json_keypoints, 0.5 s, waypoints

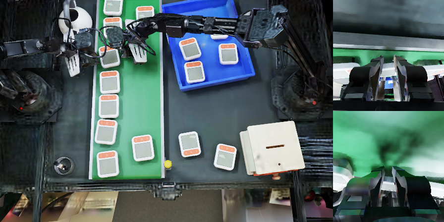R 141 152 59, -8 60 -79, -97 -23 -8, 11. L 120 248 63, 17 -60 -78, 98 20 7, 15. Camera -304 11 989, 24 -1 -97, -2 -100 0
{"right": {"points": [150.5, 79.2, 154.1, 155.9, 155.1, 60.1, 125.8, 148.0, 57.7]}, "left": {"points": [99.3, 319.5, 156.7, 137.2, 251.0, 64.2, 103.3, 244.2, 61.8]}}

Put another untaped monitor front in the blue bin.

{"right": {"points": [151.7, 79.3, 155.7, 157.4, 155.8, 62.2, 127.7, 148.9, 59.7]}, "left": {"points": [103.8, 305.6, 155.7, 141.6, 237.2, 63.0, 107.8, 230.3, 60.8]}}
